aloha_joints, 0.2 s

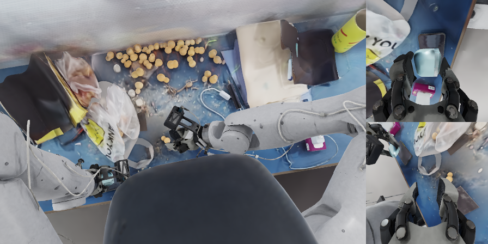R joints 13 -50 -45 -120 20 4 0, 285 24 151, 10 78 -61, 73 -48 -49, 37. L joints 141 80 -83 -134 11 17 6, 196 272 85, 4 -9 -99, -100 -5 -3, 47. Camera 184 -1 1009, 18 -3 -98, -16 -99 0
[2.463, 1.398, -1.445, -2.341, 0.185, 0.294, 0.101, 0.39, 0.233, -0.878, -0.785, -2.095, 0.353, 0.069, -0.003, 0.31]

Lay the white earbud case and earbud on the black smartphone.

[2.569, 1.414, -1.491, -2.283, 0.105, 0.306, 0.021, 0.34, 0.269, -0.938, -0.772, -2.121, 0.396, 0.192, 0.058, 0.30]
